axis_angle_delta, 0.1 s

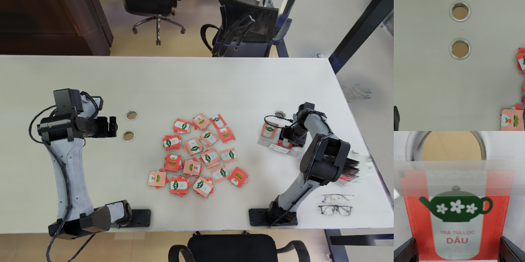R 335 -427 38, 2 0 -100, -39 -92 -1, 63. L 273 356 304, 48 1 -88, 2 -100 0, 98. Camera -88 38 969, 46 -3 -89, -1 -100 2

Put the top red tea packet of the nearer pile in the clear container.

right position: -0.9 0.4 -1.3; rotation: 0.20 0.86 0.46 2.2; gripper: 5.9
left position: 0.0 0.0 0.0
